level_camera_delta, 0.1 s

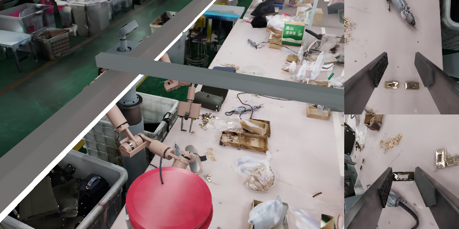R 156 1218 1285, 27 75 61, 26 55 -79, 38. L 92 1219 1606, -14 86 -50, -96 1 29, 50. Camera 1286, 0 56 83, 100 0 0

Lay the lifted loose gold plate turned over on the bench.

R495496512509504502494 L500495491491500503499
